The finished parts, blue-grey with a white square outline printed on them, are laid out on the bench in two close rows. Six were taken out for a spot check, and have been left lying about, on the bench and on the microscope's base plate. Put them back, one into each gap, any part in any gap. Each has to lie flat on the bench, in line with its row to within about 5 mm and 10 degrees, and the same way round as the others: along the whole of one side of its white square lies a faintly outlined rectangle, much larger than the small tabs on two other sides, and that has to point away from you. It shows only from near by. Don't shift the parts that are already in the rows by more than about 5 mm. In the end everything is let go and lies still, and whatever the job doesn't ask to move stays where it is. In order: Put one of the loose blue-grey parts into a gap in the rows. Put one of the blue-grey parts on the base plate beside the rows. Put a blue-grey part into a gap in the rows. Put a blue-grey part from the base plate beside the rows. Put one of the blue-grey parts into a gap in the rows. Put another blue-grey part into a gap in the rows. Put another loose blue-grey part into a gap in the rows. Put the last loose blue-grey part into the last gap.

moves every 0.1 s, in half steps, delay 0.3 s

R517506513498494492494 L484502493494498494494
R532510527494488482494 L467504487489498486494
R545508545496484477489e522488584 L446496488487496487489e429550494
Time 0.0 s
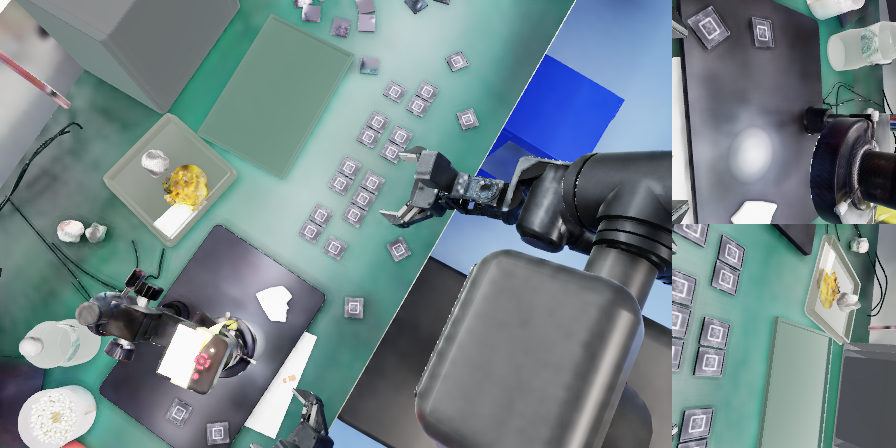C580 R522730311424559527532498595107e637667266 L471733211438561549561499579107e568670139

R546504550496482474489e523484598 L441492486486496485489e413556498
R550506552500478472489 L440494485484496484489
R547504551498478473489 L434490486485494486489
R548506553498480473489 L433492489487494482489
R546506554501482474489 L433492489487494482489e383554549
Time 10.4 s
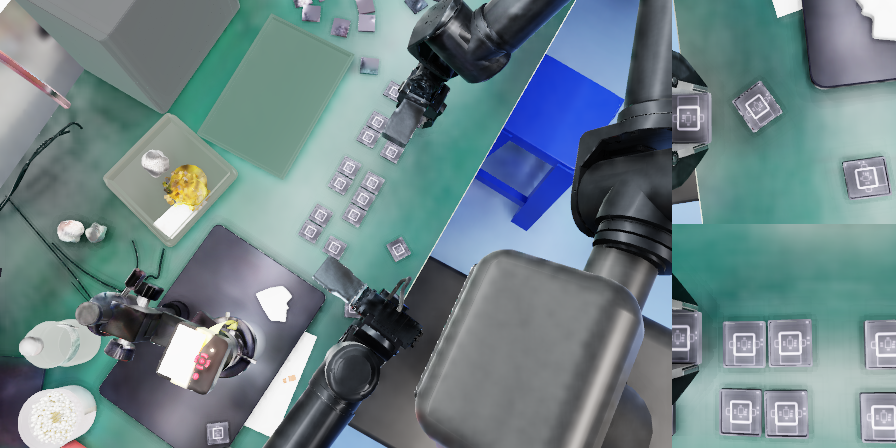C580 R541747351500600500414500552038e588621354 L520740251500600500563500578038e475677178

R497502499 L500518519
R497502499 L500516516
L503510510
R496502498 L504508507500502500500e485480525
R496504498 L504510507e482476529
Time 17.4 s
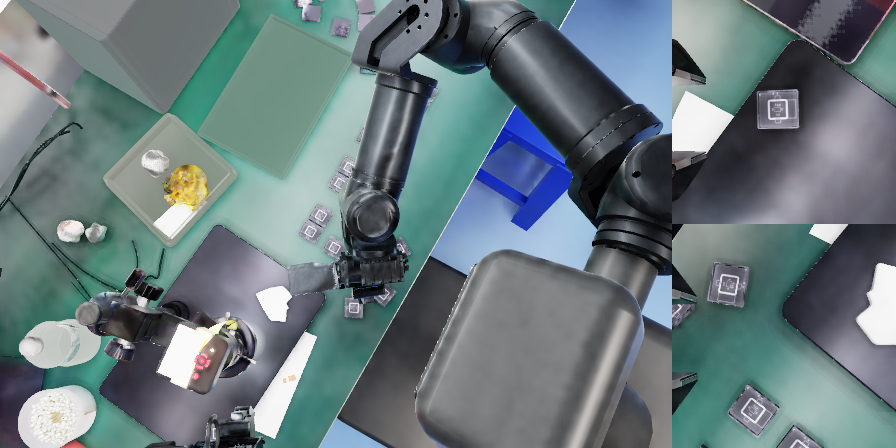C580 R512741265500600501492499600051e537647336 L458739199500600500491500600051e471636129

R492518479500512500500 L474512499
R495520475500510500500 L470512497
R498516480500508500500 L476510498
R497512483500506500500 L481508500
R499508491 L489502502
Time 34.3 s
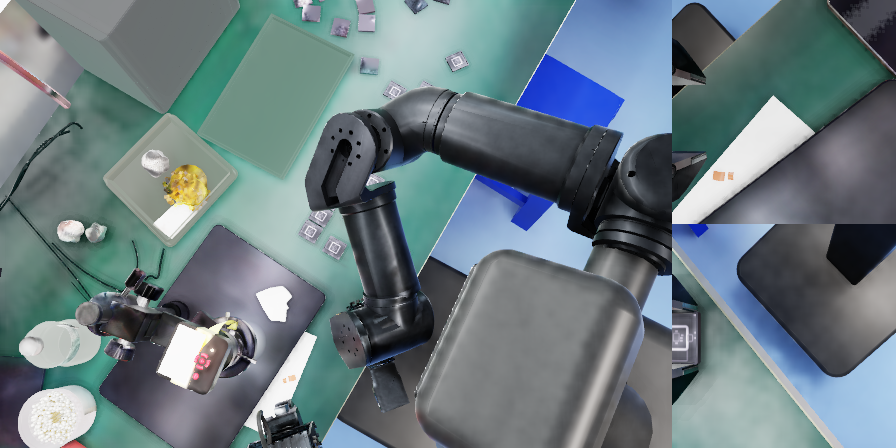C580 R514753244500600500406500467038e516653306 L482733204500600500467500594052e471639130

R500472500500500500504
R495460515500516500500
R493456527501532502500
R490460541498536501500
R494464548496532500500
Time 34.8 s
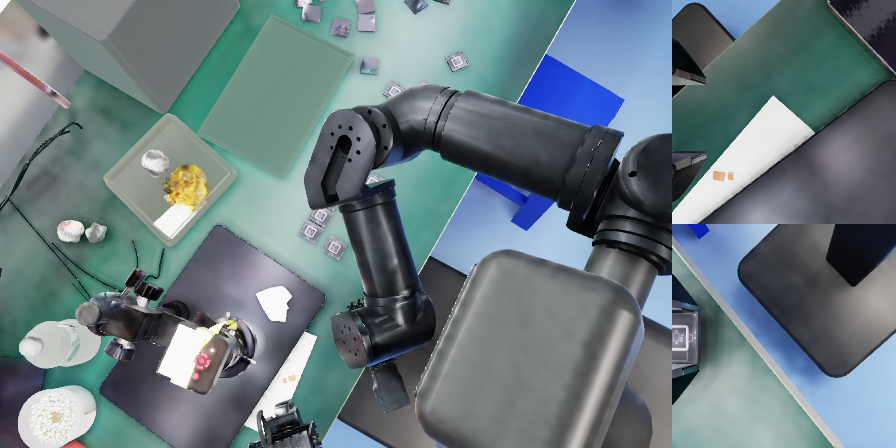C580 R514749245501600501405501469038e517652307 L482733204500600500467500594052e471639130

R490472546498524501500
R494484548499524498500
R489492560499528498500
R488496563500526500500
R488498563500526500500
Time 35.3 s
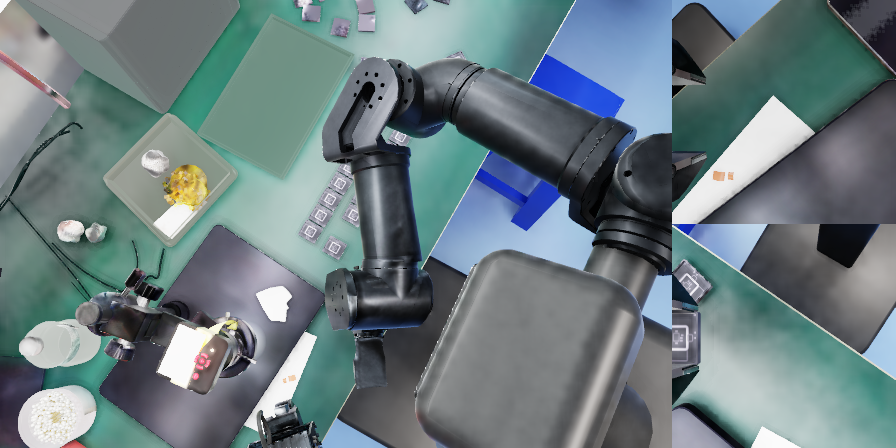C580 R511741256500600500400500495038e525654319 L482733204500600500467500594052e471639130

R490498566500528500500
R490500562500526500500
R490506562500526500500e529480536
R489510564498528501500e528476535
R479506566502526503500
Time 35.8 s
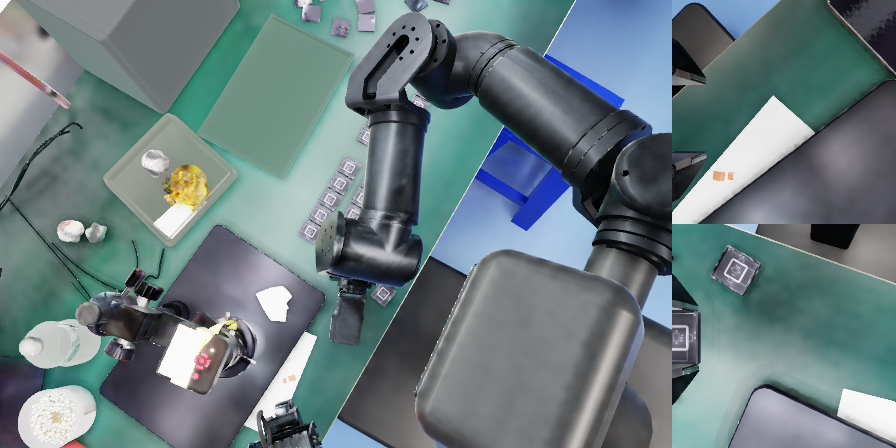C580 R508740274500600501402500521038e536654331 L482733204500600500467500594052e471639130

R486514550503522501500
R492520533500518500500
R500522523499516498500
R500518519500512500500e504492507
R499514514500510500500e497486507
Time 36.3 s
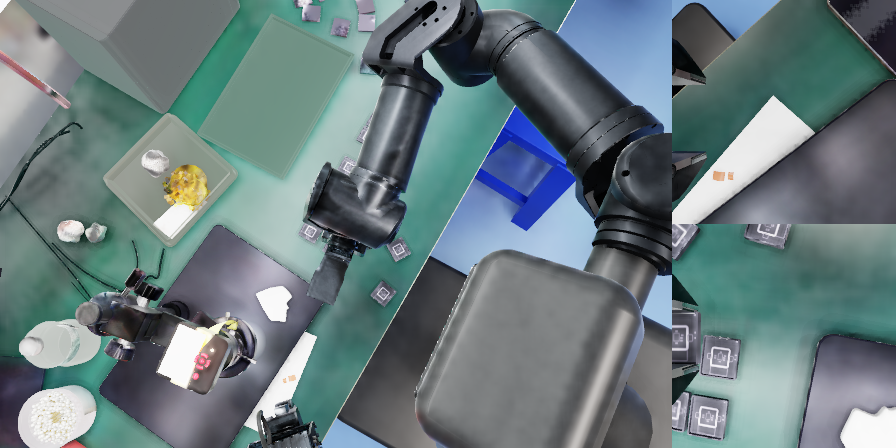C580 R505743287500600500409500541038e542651337 L482733204500600500467500594052e471639130

R493506516
R493506509501504502500
R498508508
R500510507500504500500e498490504
R501512509499506498500e495488503
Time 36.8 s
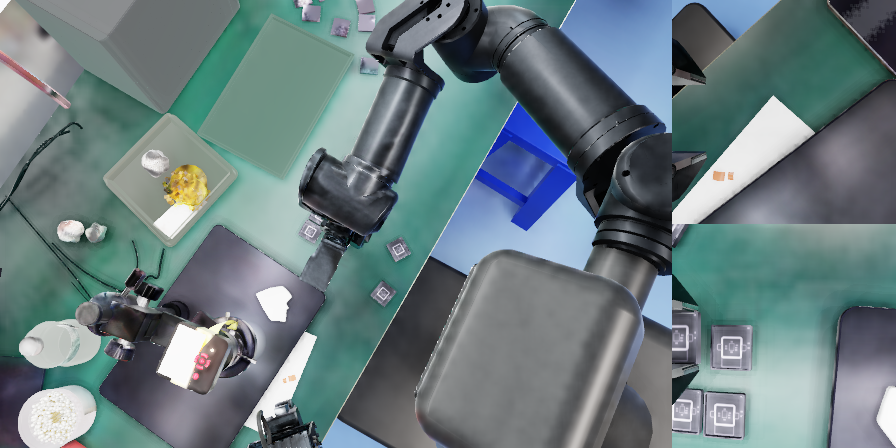C580 R505746290500600501412500548038e543651338 L482733204500600500467500594052e471639130

R493510511
R497504507501502502500
hold
hold
hold
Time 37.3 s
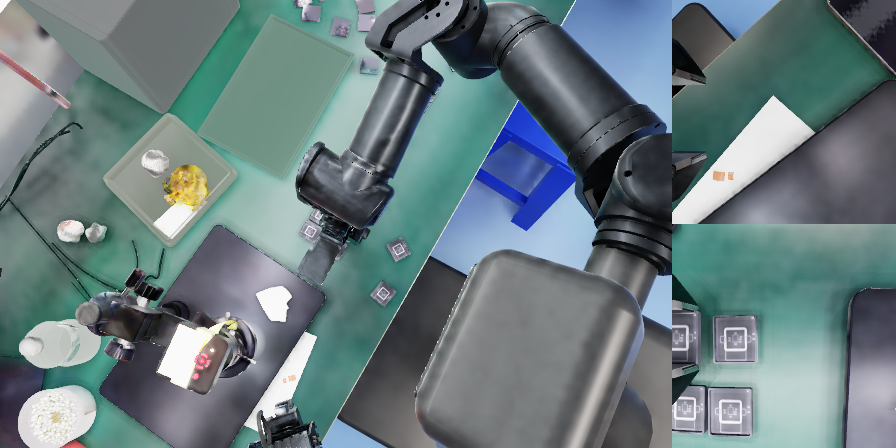C580 R505749292500600500414500551038e543650339 L482733204500600500467500594052e471639130

hold
R499506498
R499512498
R499512498
R500512496
R500514496e488494495
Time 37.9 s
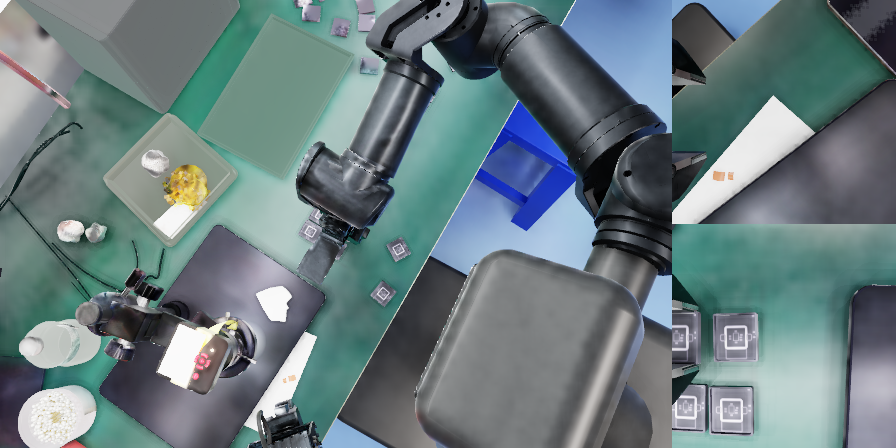C580 R505749293500600501414500551038e543650339 L482733204500600500467500594052e471639130

R502512496e487490498
R496506505
R494504501
R497504499
hold
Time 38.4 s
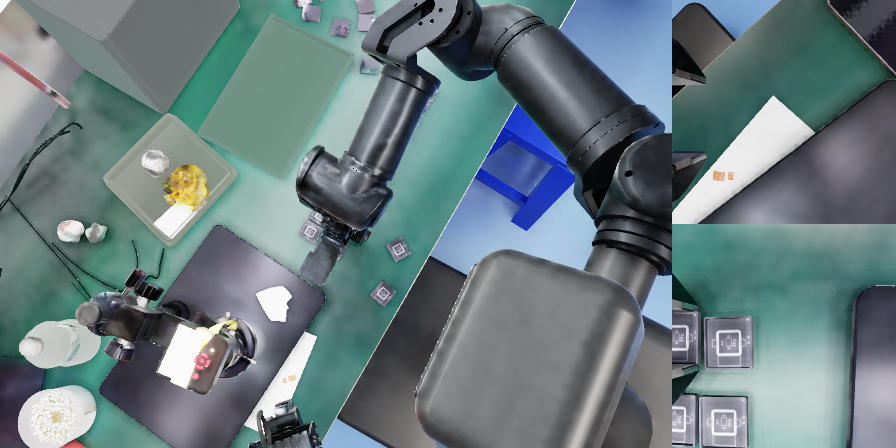C580 R505752292500600500414500551038e542650338 L482733204500600500467500594052e471639130

hold
hold
R497500499500500500515
R497500499500500500514
R499500498500500500511
hold
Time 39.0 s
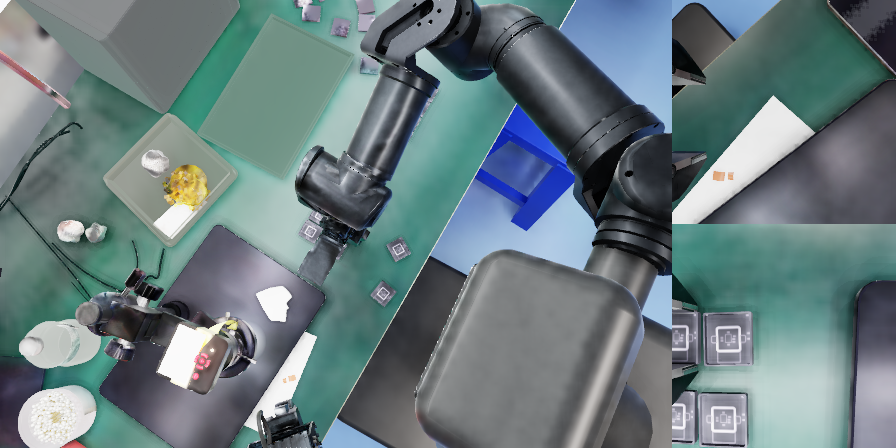C580 R505753292500600500414500551041e541650338 L482733204500600500467500594052e471639130

hold
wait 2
R500486500
R500472500
R508460498499510503500
R521454497501522502500
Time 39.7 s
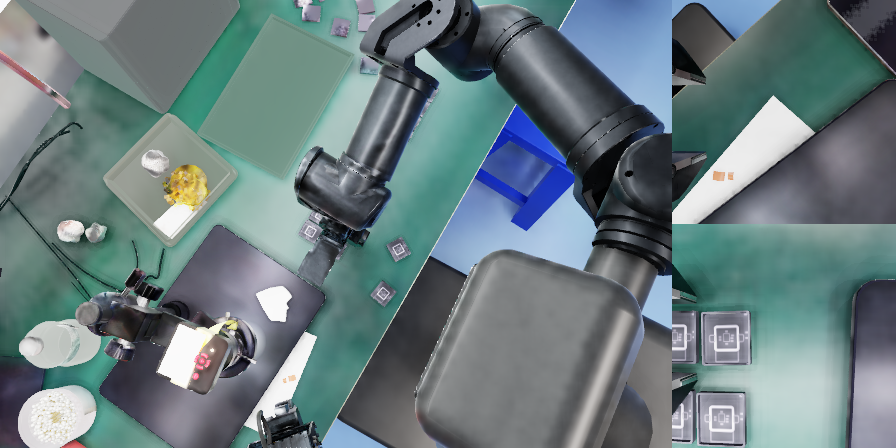C580 R505753292501600500414500551052e541650338 L482733204500600500467500594052e471639130

R545464485500530500500e533512513
R558476477497532499500e537510515
R542488489498522501500
R547500489500522500500
R557506482499526498500
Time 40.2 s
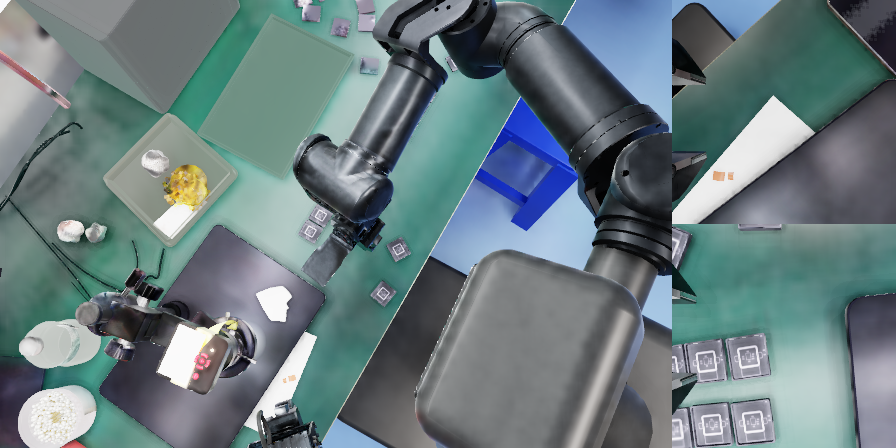C580 R512743289500600501423500564052e546651340 L482733204500600500467500594052e471639130

R558510484499524498500e532500514
R547514489499520498500e525498511
R535516496502516499500
R527516495500514500500
R528514493499510498500
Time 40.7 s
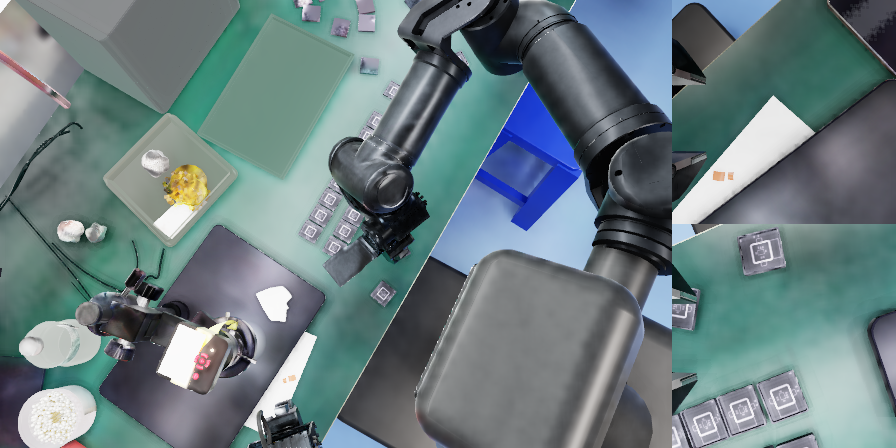C580 R525744285500600500440500580052e555654343 L482733204500600500467500594052e471639130

R521510497499510498500
R514506496499506498500
R513506499500504500500
R512508497500506500500
R513510499502506499500
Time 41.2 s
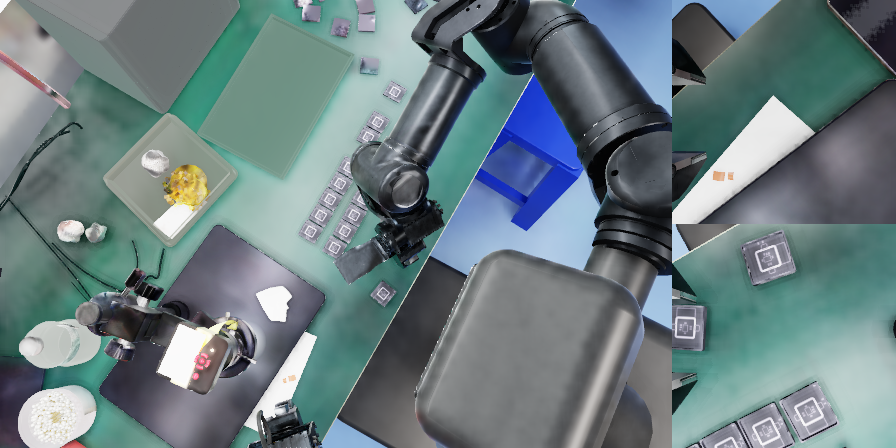C580 R529747284500600500448500585052e559655343 L482733204500600500467500594052e471639130

R512510497500506500500
R511508498
R509504499
R504500500
hold
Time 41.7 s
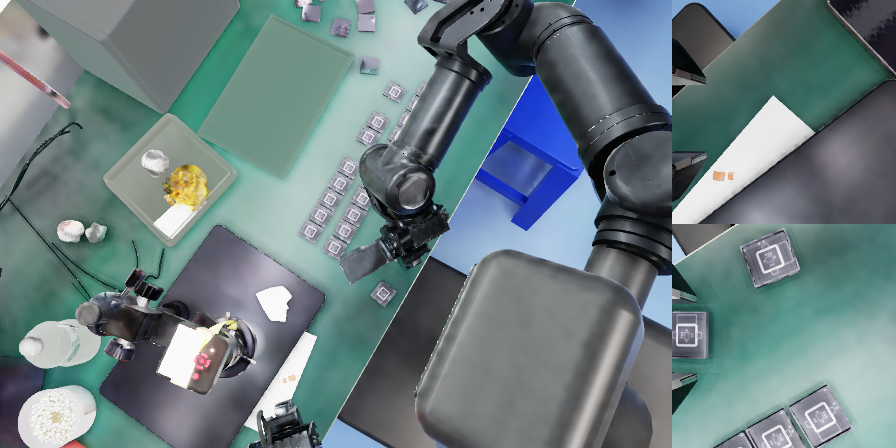C580 R531748283499600500452500587052e561656343 L482733204500600500467500594052e471639130

hold
R502506499
R502512499
R503512501
R502512499
R501514497
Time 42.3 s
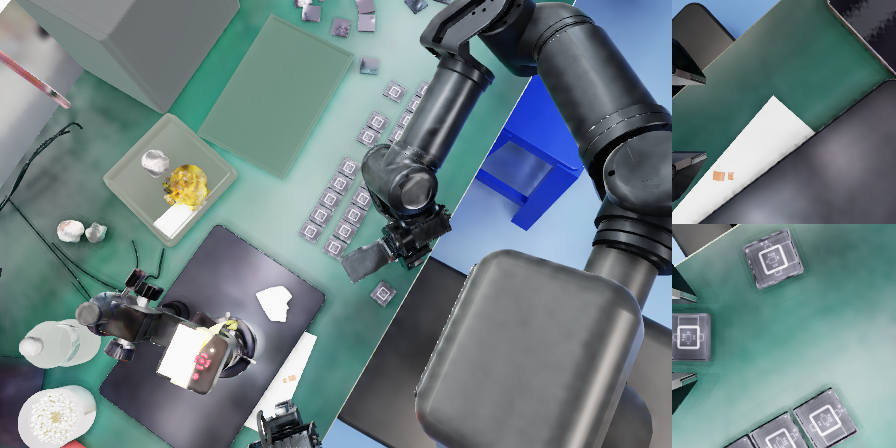C580 R532749283499600500452500588052e562657343 L482733204500600500467500594052e471639130

R501510497
R502506499
R500506500
R500506500
hold
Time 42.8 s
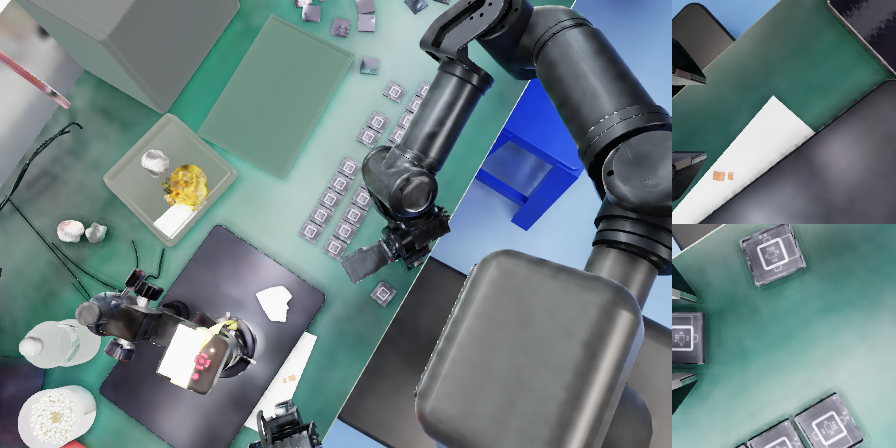C580 R532752283500600500452500588052e562658343 L482733204500600500467500594052e471639130

hold
hold
R501500497500502500494
R501500497500502500494
R500500500502500499489
R498500501500500500489
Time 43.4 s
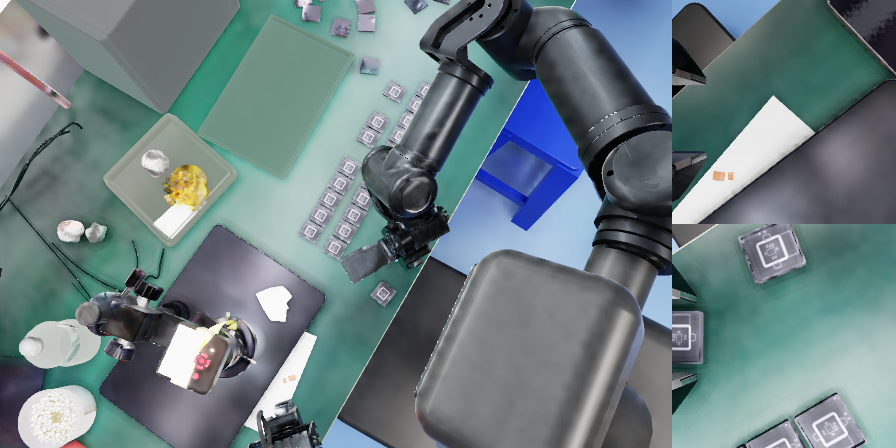C580 R532753283500600500452500588051e562658343 L482733204500600500467500594052e471639130

R500500500500500500489
R501500502500500500489
R499500503500500500489
R499500503500500500494
R501500502500500500494
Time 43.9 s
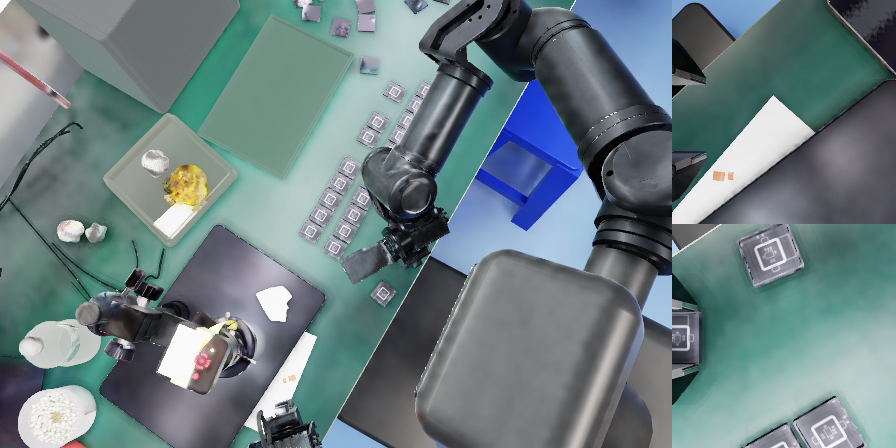C580 R532753283500600500452500588038e562658342 L482733204500600500467500594052e471639130

R500486500500510500494
R500472500500518500504
R497462514500528500500
R496458528500536500500
R494464541501540502500
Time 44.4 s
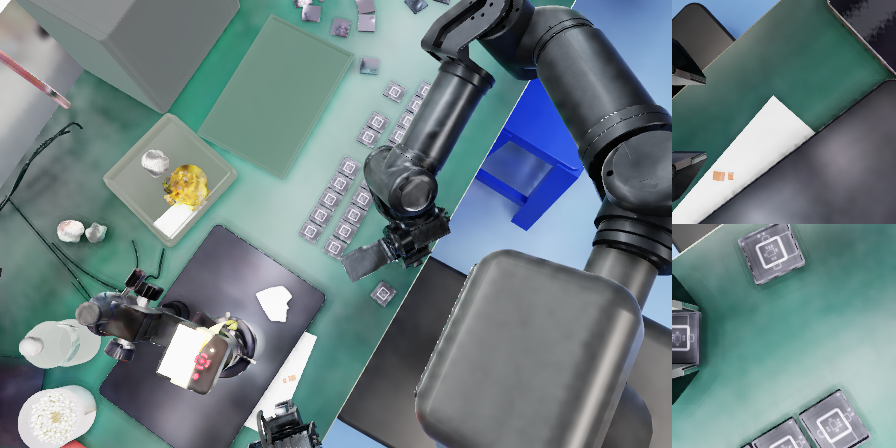C580 R532750283500600500458500591038e564657344 L482733204500600500467500594052e471639130

R493470544501540502500
R496484544500540500500
R498494543500540500500
R501500544500540500500
R501500544500540500500
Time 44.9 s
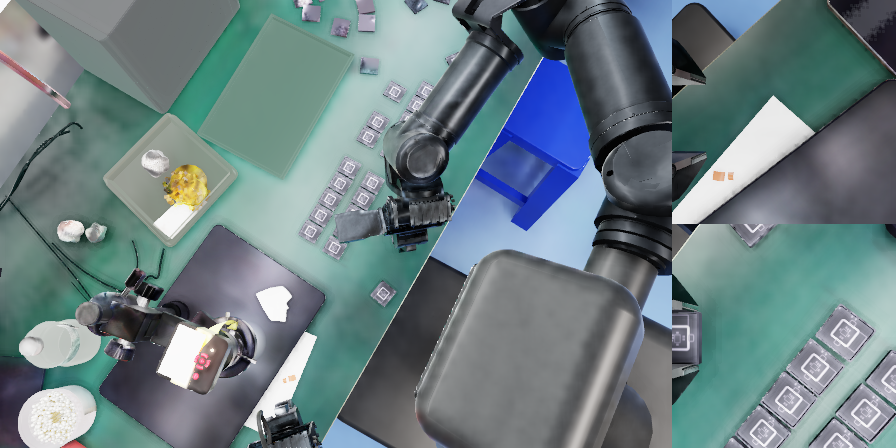C580 R531743291500600500489500599038e573651348 L482733204500600500467500594052e471639130

R501500544500540500500
R500500542500540500500
R500500542500540500500
R500500542500540500500
R500500542500540500500
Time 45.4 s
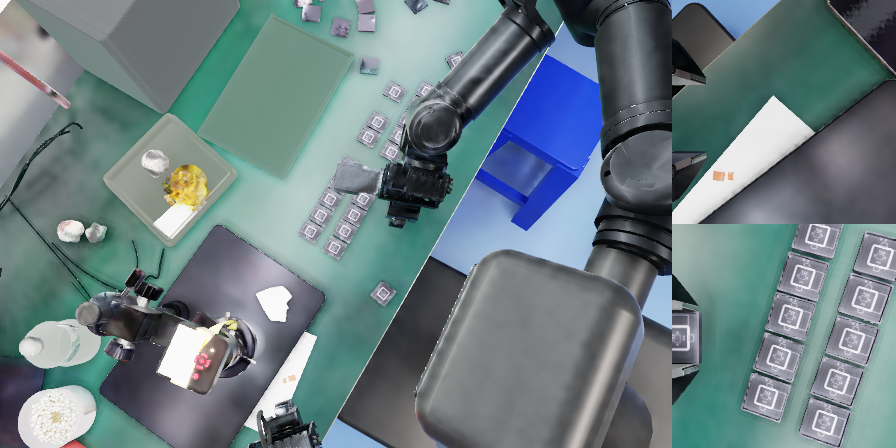C580 R531742302500600500525500597038e583647350 L482733204500600500467500594052e471639130

R500500542500540500500
R500500542500540500500e518478503
R498502543500540500500e515480502
R495498547500538500500
R496498544500540500500
